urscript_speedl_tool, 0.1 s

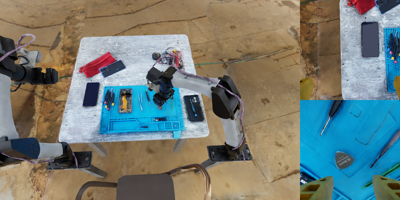R 69 810 457, -5 100 7, 66 -2 75, 45. L -445 566 425, 0 87 49, 100 -2 4, 94. Camera 876, 0 87 49, 100 0 0

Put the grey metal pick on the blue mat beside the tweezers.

speedl(in_tool([0.009, -0.008, 0.024, 0.04, 0.01, -0.04]), a=5) # right
rq_move(133) # right
speedl(in_tool([0.000, 0.000, 0.000, 0.00, 0.00, 0.00]), a=5) # left
rq_move(0) # left
